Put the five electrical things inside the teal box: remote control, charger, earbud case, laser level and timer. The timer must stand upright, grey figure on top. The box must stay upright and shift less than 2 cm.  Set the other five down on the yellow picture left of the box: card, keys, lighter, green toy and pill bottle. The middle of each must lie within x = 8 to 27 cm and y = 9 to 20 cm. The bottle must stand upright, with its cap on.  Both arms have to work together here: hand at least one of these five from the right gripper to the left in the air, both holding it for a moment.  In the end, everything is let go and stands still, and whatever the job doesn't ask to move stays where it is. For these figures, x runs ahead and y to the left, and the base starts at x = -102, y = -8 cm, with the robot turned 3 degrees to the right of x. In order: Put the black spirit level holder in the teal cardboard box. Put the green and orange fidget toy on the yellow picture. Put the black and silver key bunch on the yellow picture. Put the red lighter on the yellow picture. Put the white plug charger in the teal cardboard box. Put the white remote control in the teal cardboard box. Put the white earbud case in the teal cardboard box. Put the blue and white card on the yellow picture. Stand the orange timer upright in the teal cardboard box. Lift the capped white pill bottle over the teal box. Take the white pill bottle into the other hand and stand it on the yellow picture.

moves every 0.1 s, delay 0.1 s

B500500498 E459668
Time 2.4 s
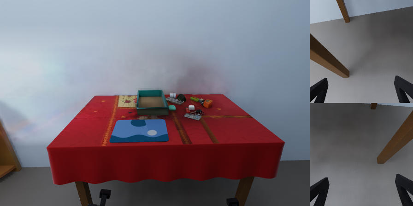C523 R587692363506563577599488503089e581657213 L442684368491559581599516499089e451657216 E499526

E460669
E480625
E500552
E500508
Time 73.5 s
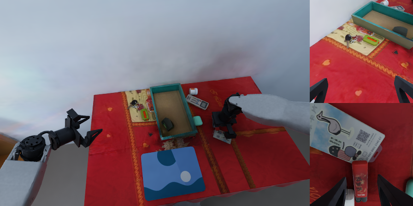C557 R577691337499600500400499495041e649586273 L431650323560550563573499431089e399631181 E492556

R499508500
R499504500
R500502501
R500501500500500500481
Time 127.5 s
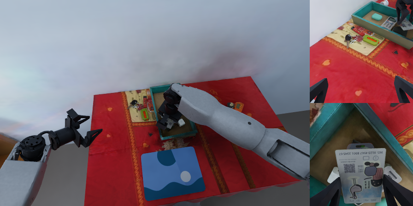C557 R510677342499600498412500547055e597628279 L431650323560550563573499431089e399631181 E492556

R382484533502441500490e405456566
R388486532502443500490e405453559
R393487530502445500490e406450551
R415493524502456500490e423456539
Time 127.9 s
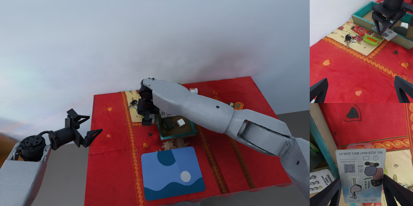C557 R483678349499600498400499501055e577620294 L431650323560550563573499431089e399631181 E492556

R436499519502467500490e439462529
R463500513502481499490e463473518
R487498510502495499490
R502499508
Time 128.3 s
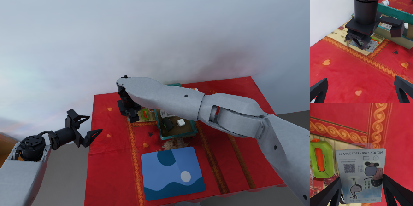C557 R462680352499600498406498466055e558610303 L431650323560550563573499431089e399631181 E492556

R506502506
R504499503e504490507
R502498501e503489507
R502494505
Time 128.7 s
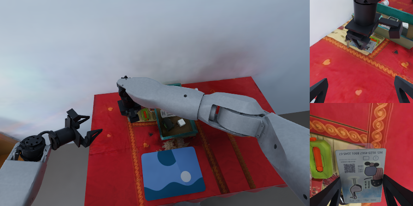C557 R463682352499600498406499466055e558609304 L431650323560550563573499431089e399631181 E492556

R501490508
R501492506
R502496502
R501498501
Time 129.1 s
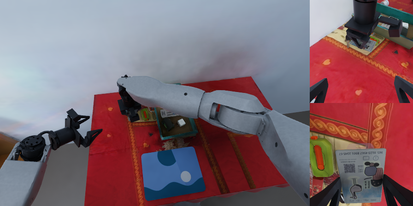C557 R463681354499600498406498467055e558608305 L431650323560550563573499431089e399631181 E492556

R501498501
R500498500
R500498500
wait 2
R500503500
R500507500
R500519500
R499529499e492498500
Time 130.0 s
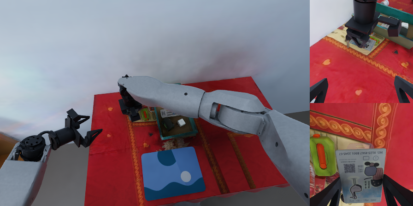C557 R464682355499600500406499467055e558608305 L431650323560550563573499431089e399631181 E492556

R498530495e491496500
R498522497
R495507501
R496502501
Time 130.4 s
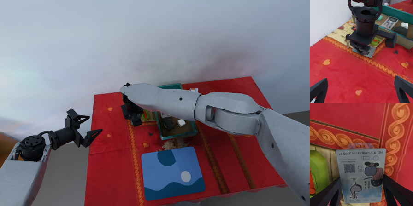C557 R465694354500600499406500466055e556608305 L431650323560550563573499431089e399631181 E492556

R497501498500499501514
R497500498500499501514e499495502
R497499498500500500511e499495502
R499497500
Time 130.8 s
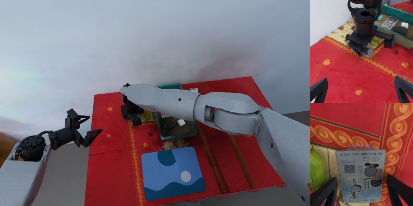C557 R464695354500600500406500466066e555608305 L431650323560550563573499431089e399631181 E492556

R497497500
R497498499
R498499498
R498498499
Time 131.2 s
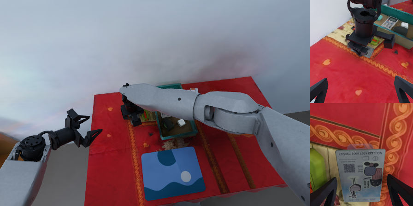C557 R464694355500600500406500466067e555607305 L431650323560550563573499431089e399631181 E492556

hold
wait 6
R500492500
R500485500
R508469502501504500500
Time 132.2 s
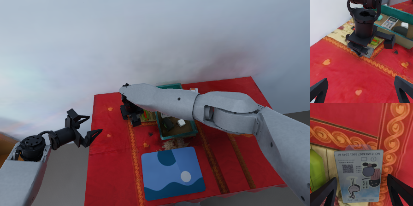C557 R468691351500600499406500465067e560604304 L435647320559550563574499432089e405628177 E492556

R514456504501508500500
R536456509502517499521
R551462511503525497521
R569477510503530496512e562492502
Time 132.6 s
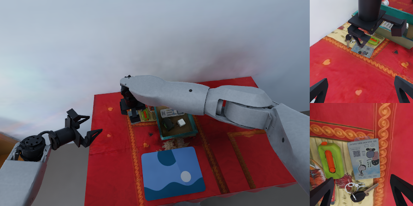C557 R473675351501600501402501481080e570601306 L435647320559550563574499432089e405628177 E492556

R576489509503531496500e564494497
R577496508503530496500
R577499506502529496500
R575500504502529497500
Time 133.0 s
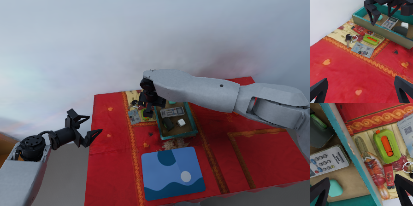C557 R500670355507600504403506523086e591599305 L435647320559550563574499432089e405628177 E492556

R576501504502530496500
R577501504502530496500
R578500504502530496500e552487483
R578500504502530496500e550485483
